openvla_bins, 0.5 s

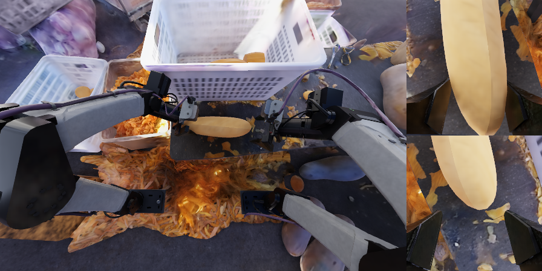R 192 -21 487, -75 -10 65, 30 -93 21, 87. L -27 -42 525, 87 27 42, -19 96 -22, 71. Camera 564, 0 -32 -95

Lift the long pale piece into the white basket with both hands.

126 123 128 144 123 101 255 129 127 128 130 131 129 187
